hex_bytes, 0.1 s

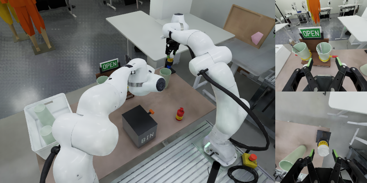R 291 818 1216, 0 100 -4, 75 3 66, 69. L -44 736 851, -48 48 74, 84 0 55, 83. Camera 982, 1 72 70, 100 -1 0

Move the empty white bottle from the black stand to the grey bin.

8008058108008008002EF800800800800800800001
